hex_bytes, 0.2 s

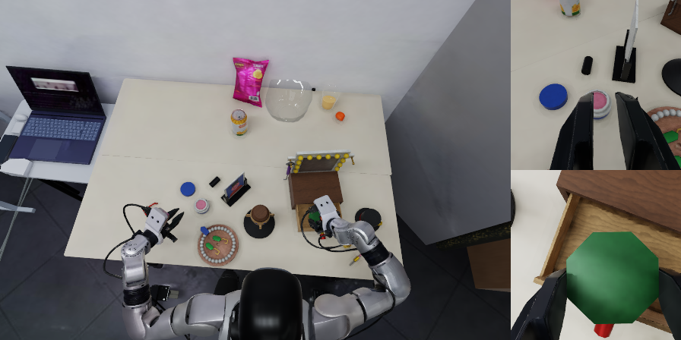R 224 902 224, -21 86 46, 91 -1 42, 60. L -227 827 218, 53 42 74, 81 0 -58, 16. Camera 1001, 1 92 40, 100 -1 0

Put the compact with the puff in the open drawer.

8187F884A7C380A859C4D800800800800800800C9D
